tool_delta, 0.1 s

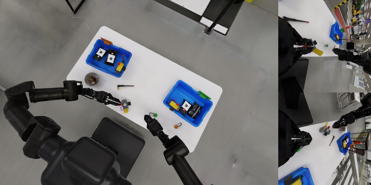R 47 1023 4, -41 73 56, 80 -1 60, 0. L -152 1034 104, 79 55 -26, -31 0 -95, 5. Camera 1152, 0 98 17, 100 0 0

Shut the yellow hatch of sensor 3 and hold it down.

R513465507499501503500 L472499482492502504495
